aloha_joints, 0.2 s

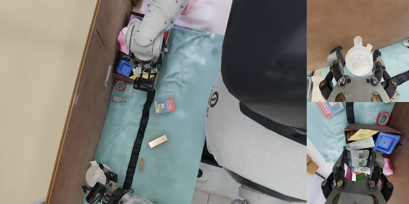R joints -12 -44 -10 -107 -31 -24 71, 332 -165 158, 0 1 -100, 100 5 0, 78. L joints 99 -68 -85 -82 76 -17 11, 424 289 115, 90 -32 -31, -33 -94 0, 83. Camera 233 123 1148, 4 -15 -99, -97 -24 0
[1.729, -1.183, -1.488, -1.426, 1.319, -0.301, 0.188, 0.69, -0.203, -0.776, -0.180, -1.863, -0.538, -0.414, 1.247, 0.65]

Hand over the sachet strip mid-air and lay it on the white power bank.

[1.722, -1.190, -1.479, -1.404, 1.328, -0.296, 0.202, 0.64, -0.194, -0.791, -0.216, -1.840, -0.555, -0.407, 1.218, 0.65]
